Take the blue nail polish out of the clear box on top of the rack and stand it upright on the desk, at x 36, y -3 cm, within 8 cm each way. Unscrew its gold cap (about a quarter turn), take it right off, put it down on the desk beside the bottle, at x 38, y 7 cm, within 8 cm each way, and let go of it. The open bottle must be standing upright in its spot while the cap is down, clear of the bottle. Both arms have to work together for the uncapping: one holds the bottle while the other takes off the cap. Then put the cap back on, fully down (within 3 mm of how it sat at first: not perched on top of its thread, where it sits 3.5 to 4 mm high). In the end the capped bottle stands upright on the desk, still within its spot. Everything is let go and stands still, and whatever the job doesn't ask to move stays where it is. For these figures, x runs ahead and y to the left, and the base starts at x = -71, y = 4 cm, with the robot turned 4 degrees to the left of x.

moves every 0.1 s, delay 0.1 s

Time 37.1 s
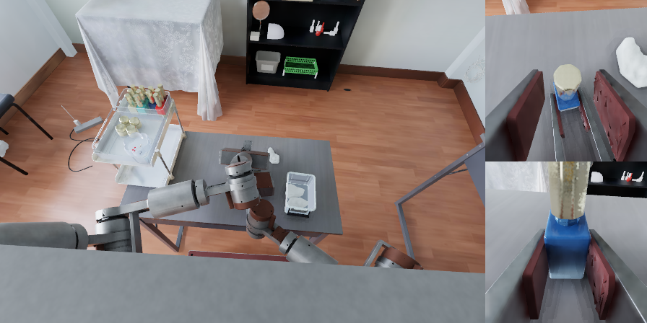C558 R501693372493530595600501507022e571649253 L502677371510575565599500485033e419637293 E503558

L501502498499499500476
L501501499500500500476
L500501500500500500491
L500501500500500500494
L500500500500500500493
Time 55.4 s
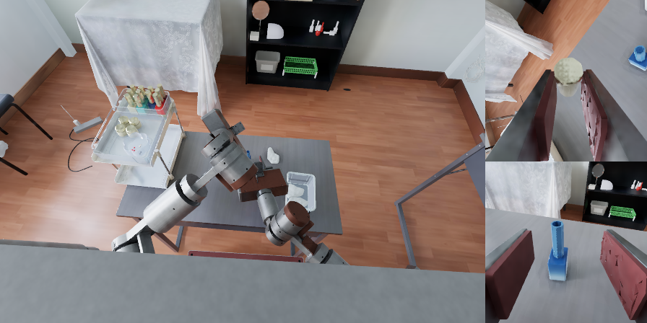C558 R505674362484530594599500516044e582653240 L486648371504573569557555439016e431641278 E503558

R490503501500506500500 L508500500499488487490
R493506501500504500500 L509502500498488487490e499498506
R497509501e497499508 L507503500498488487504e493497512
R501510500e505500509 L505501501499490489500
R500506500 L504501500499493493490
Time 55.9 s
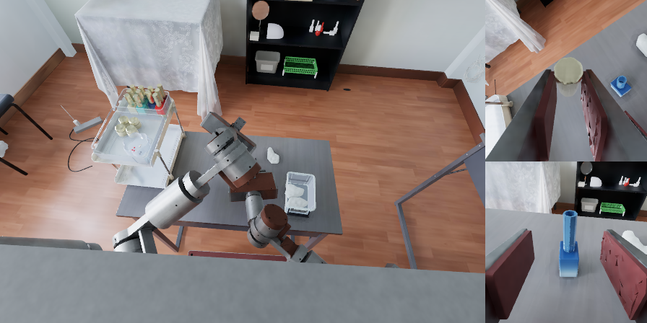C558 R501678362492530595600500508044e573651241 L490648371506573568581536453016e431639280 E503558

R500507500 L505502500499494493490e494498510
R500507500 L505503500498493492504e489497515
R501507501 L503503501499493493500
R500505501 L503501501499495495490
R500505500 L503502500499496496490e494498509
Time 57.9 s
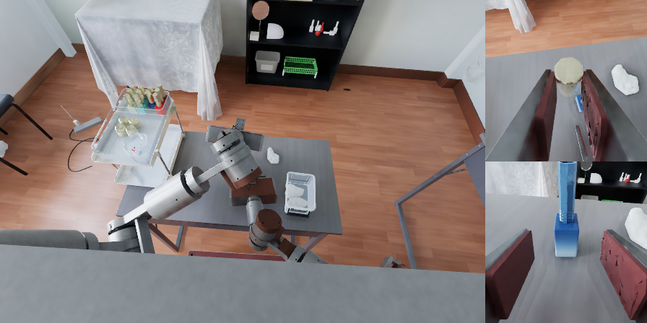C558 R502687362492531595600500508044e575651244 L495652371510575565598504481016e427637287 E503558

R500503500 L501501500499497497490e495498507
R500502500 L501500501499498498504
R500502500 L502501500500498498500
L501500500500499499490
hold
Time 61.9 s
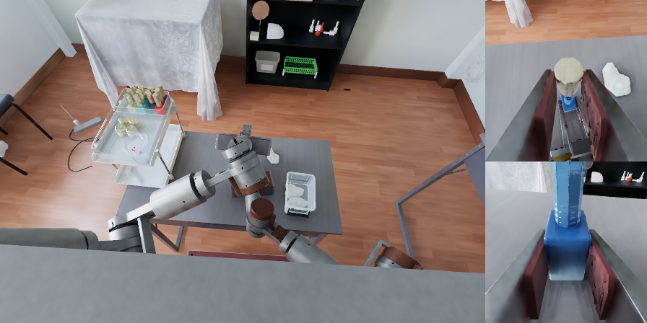C558 R501693372493530595600500508021e571649253 L501659371510575565599500485016e427637288 E503558

hold
L500500500500500500504
L500503500
L500505500500500500490
L499509499
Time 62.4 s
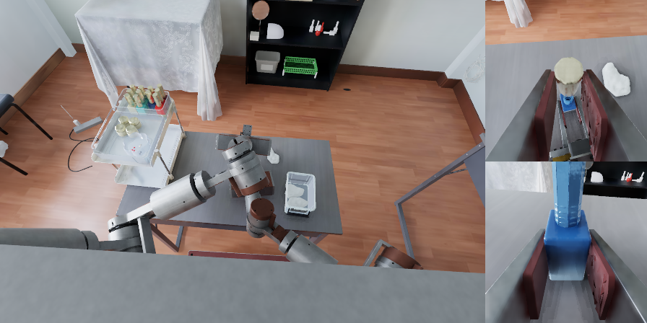C558 R501693372493530595600500508021e571649253 L501659371510575565599500485016e427637288 E503558

L499511499500500500504
L499513500
L500513500500500500490
L500514499
L500514500500500500504
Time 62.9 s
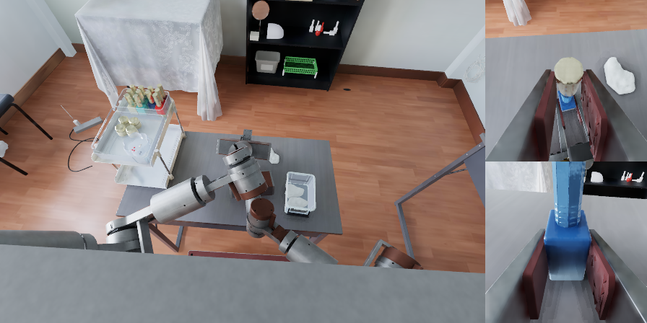C558 R501693372493530595600500508022e571649253 L501665371510575565599499485016e426638287 E503558

L499513500
L499512500500500500490
L500508500
L500508500500500500504e502503492
L500508500e503503492
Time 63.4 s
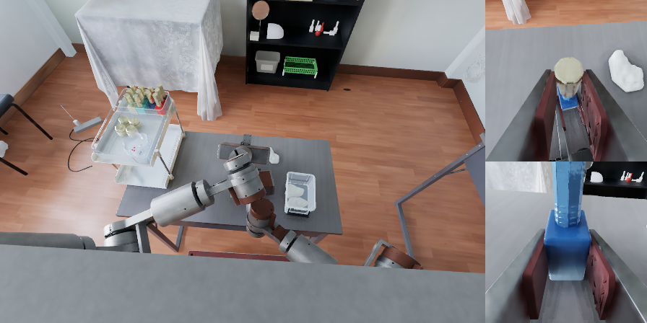C558 R501693372493530595600500508022e571649253 L501670371510575565599499485016e425640285 E503558

L500509499500500500490
L500505500
L500505500500500500504
L500506500
L500506500500500500490
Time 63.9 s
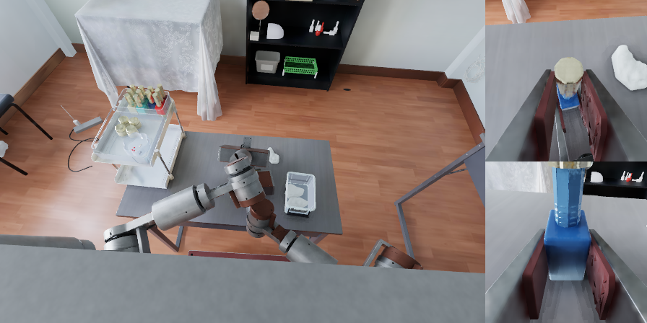C558 R501693372493530595600500508022e571649253 L501674371510575566599500485016e425641283 E503558

L500505500
L500505500500500500504
L500503500
L500503499500500500490
L500504500
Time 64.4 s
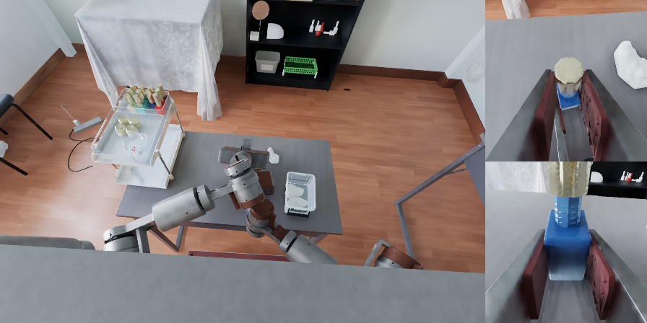C558 R501693372493530595600500508022e571649253 L501676371510575566599499485016e425641282 E503558

L500503500500500500504
L500502500e503501495
L500502500500500500490e503501495
L499502499499500500517
L500501500500500500518
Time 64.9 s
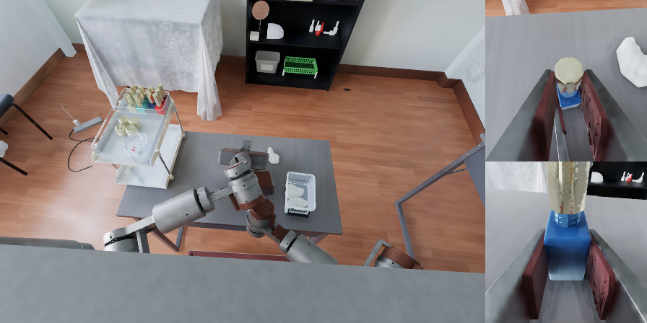C558 R501693372493530595600500508022e571649253 L501678371510575565599500485020e425641281 E503558

L500500500500500500509
hold
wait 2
L501500500496497499500
L500501501492494499500
L501500501489492499500
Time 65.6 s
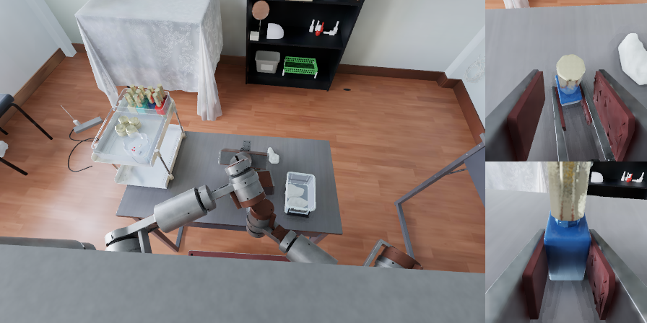C558 R501693372493530595600500508022e571649253 L501678370509578562599499488032e427640282 E503558

L501499501487491499500
L502498501487491498500e513479526
L503499501487491498500e505476534
L500499503486491499500
L500498502486490498500
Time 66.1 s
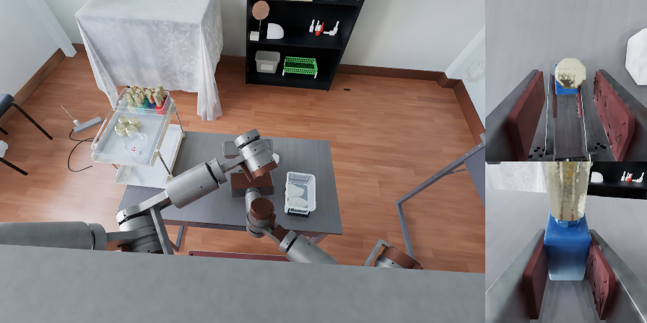C558 R501693372493530595600500508022e571649253 L501679370502591542600495506032e434630293 E503558

L502497502487490498500
L501498502487491499500e499467536
L501498503487491499500
L501497503487491498500
L501498502487491498500
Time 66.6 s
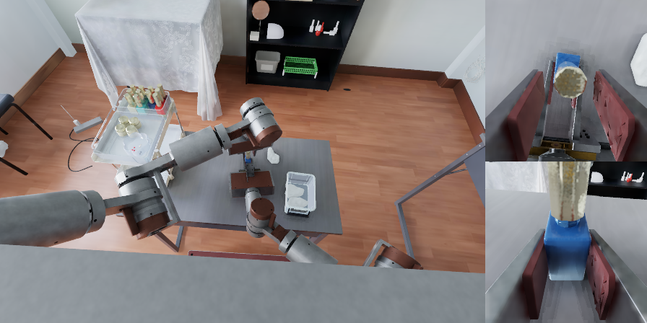C558 R501693372493530595600500508022e571649253 L501679371499598518597497525032e436614309 E503558

L501498502487491499500
L500497503491494499500
L500496503495496499500
L501499500497498500500
hold
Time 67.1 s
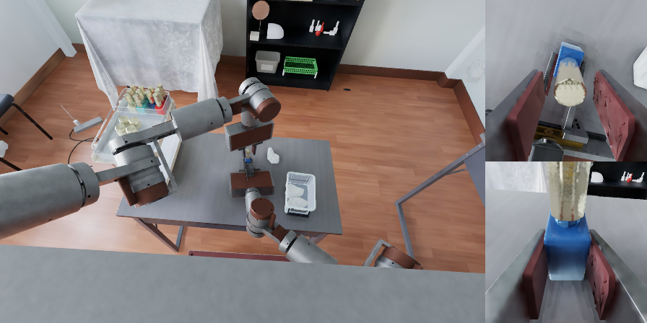C558 R501693372493530595600500508022e571649253 L502679371500600500593500536032e438599319 E503558

hold
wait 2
L499500501
L499499502
L499499502
hold
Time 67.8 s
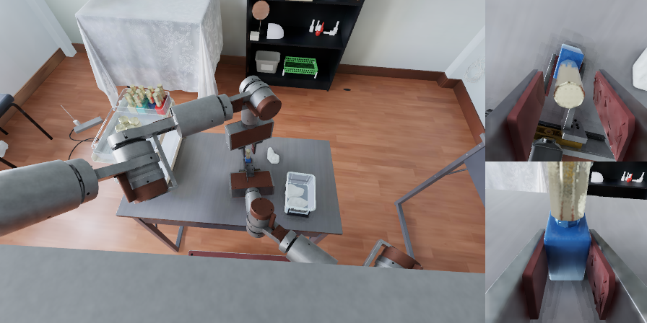C558 R501693372493530595600500508022e571649253 L501679372500600500593500537032e438597321 E503558

L499500502
L499500502500500500477
L500500501500500500477
L500500500500500500491
L500499500500500500493
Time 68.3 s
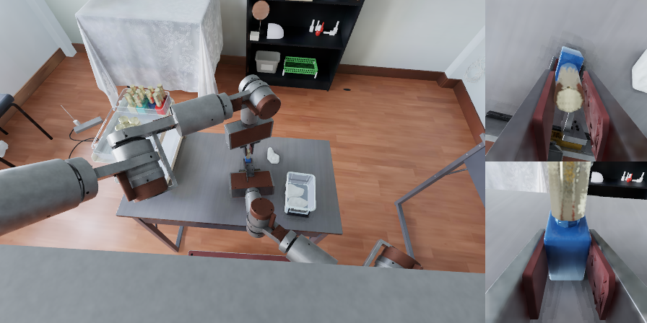C558 R501693372493530595600500508022e571649253 L501679372500600500593500537017e438596321 E503558

L500500500500500500493
L500500500500500500493
L500500500500509500490
L500501500500517500490
L500501500500519500504
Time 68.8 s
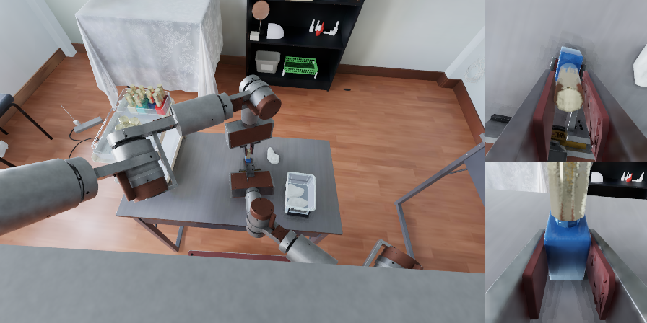C558 R501693372493530595600500508022e571649253 L501679372499600500596500528017e438596321 E503558

L500501500500519499500e500504498
L500501500500519499490e501504497
L500502499500518500490
L500501500500518500504
L500501500500519500500
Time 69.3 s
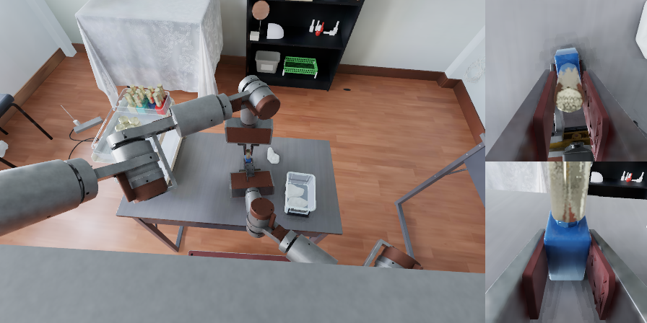C558 R501693372493530595600500508022e571649253 L501679372500600501600500491017e438596321 E503558

L501501500500519500490
L501501500500519500490
L500501500500519500504
L500501500500519500500
L500501500500527500490e503503497
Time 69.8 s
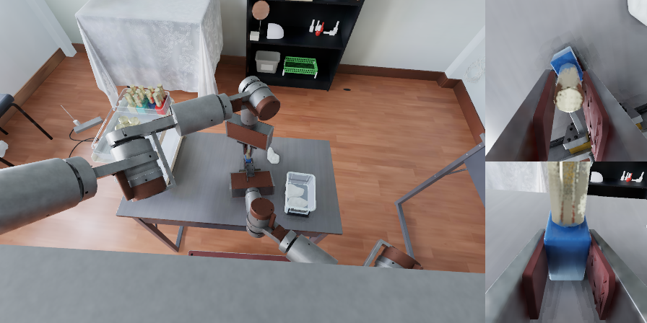C558 R501693372493530595600500508022e571649253 L502680372500600501590500456017e438596321 E503558

L500500500500536500490e503504496
L500500500500538500504
L500500500500538500500
L500500500500538500490
L500500500500538500490
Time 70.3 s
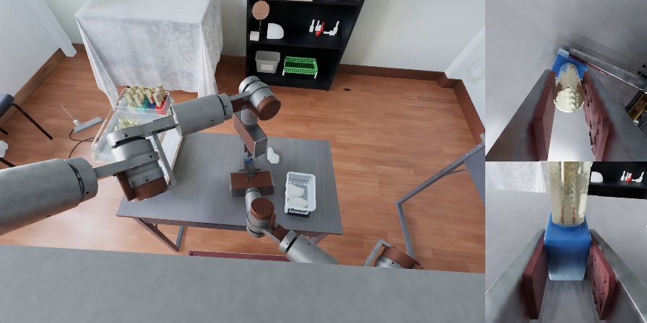C558 R501693372493531595600500508022e571649253 L502680372500600501541500409017e438596321 E503558

L500500500500538500504e502504497
L500500500500537500500e503506496
L500501500500520500515
L500500500500505500515
L500500500500500500507
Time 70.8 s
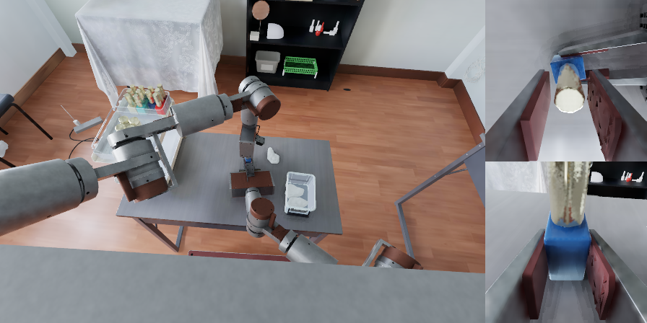C558 R501693373493530595600500508022e571649253 L502680372500600500487500401028e438596321 E503558

hold
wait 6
R500500500500500500523 L500496500500500500508
R500500501500500500523 L500492500500500500508
R500499497500500500515 L500490500
R500497494 L500488500
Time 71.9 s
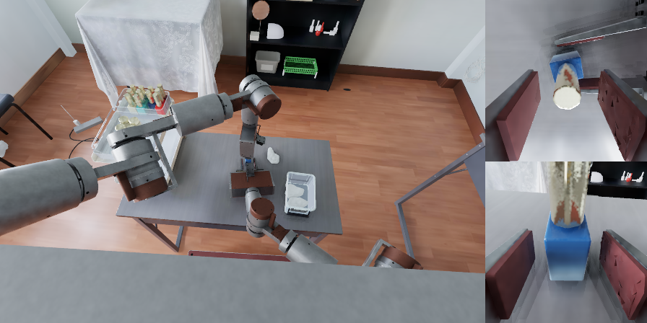C558 R501692372493530595600500508044e571649253 L502678372500600500487500401039e438596321 E503558

R501496491 L500487500e500503499
R501496489 L499487501e500503498
R501496488 L499487501
R502495489 L501487500
R502495490 L500487500
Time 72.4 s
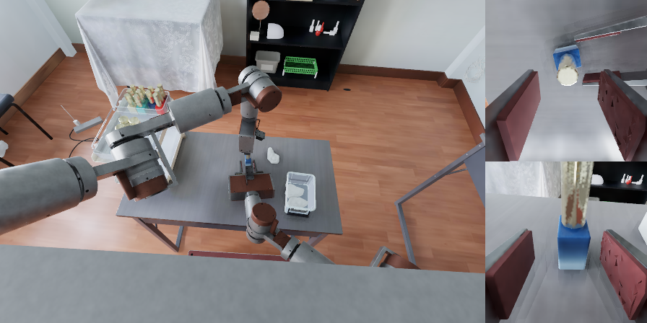C558 R501689367492530595600500508044e572650249 L501672372500600500487500401039e437596321 E503558

R501494490 L500487500
R501492491 L500487500
R501492492 L500487500
R501491492 L500487500
R501491492 L500487501
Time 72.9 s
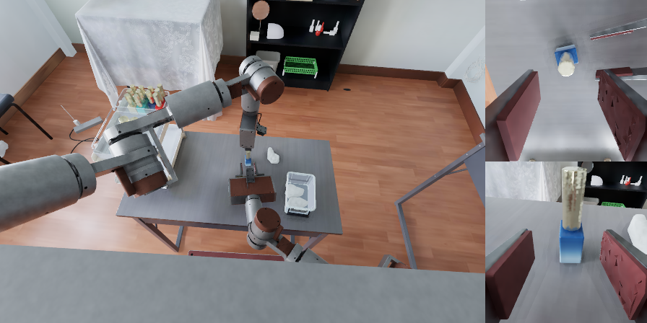C558 R501685363492530595600500508044e574651245 L502665372500600500487500401039e437594322 E503558

R501491494 L500487501
R501490496 L500487500
R501492498 L500492500
R500496499 L500497500
R500498499 L499499500
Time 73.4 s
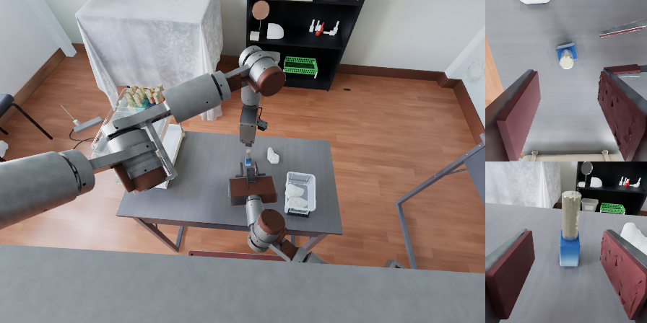C558 R501680360492530595600500508044e575652242 L502659372500600500487501401039e437592323 E503558

R500498499 L500499500
R500498500 L500499500
R501498500 L500499500
R501497500 L500498500
R500497500
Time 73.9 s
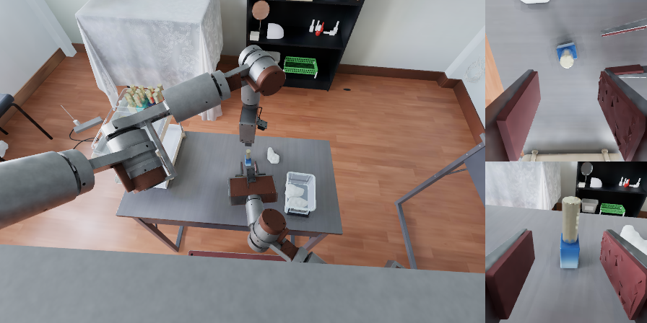C558 R501679360492530595600500508044e575652242 L502659372500600500487500401039e437592323 E503558

hold
R500499499
R500498499
R500498499
R500498500
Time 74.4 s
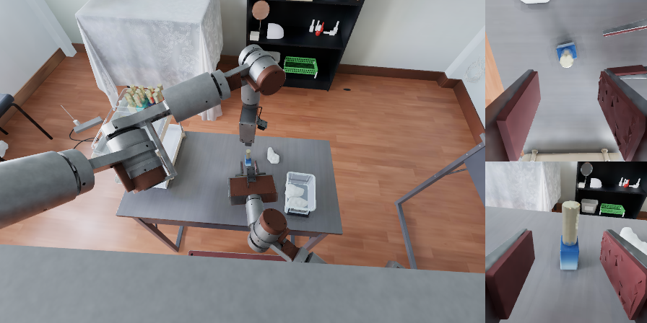C558 R501678360492530595600500508044e575652242 L502658372500600500487500401039e437592324 E503558

Re503500504
Re503500504
hold
hold
hold
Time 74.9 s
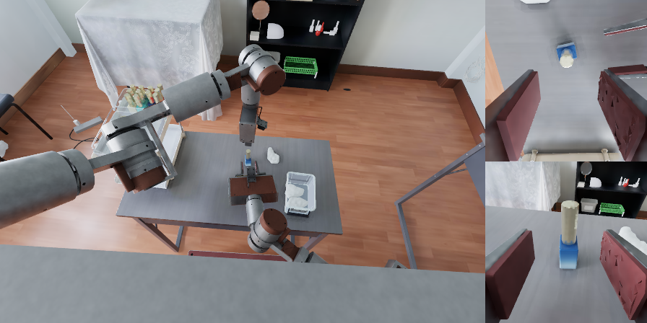C558 R502678360492530595600500508044e576652242 L502658372500600500487500401039e437592324 E503558

hold
hold
hold
hold
hold
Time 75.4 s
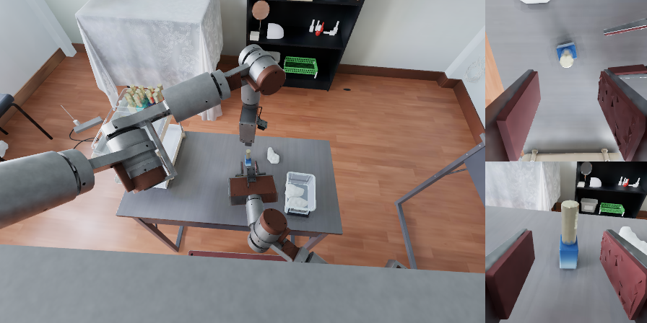C558 R502678360492530595600500508044e576652242 L502658372500600500487500401039e437592324 E503558

hold
hold
hold
hold
hold
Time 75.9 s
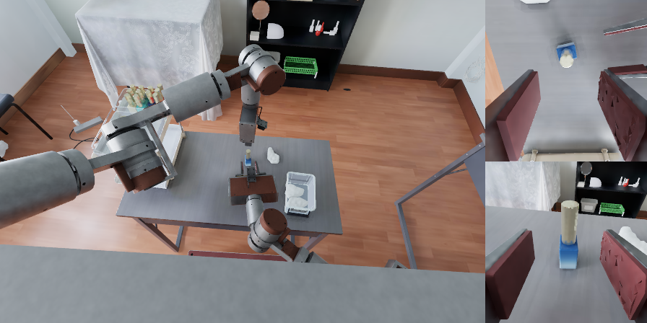C558 R502678360492530595600500508044e576652242 L502658372500600500487500401039e437592324 E503558

done
